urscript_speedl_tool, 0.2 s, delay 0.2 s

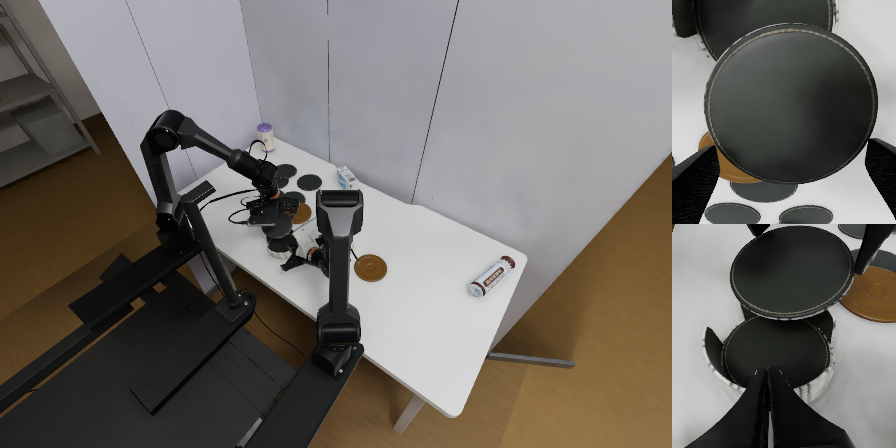R -141 842 657, -63 49 61, 70 0 72, 0. L -197 802 762, -1 97 25, -100 1 -6, 97. Camera 890, 0 74 67, 100 0 0

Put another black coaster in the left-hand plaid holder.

speedl(in_tool([0.000, 0.000, 0.000, 0.00, 0.00, 0.00]), a=5) # right
rq_move(255) # right
speedl(in_tool([0.016, -0.022, 0.003, 0.01, -0.19, 0.04]), a=5) # left
rq_move(51) # left
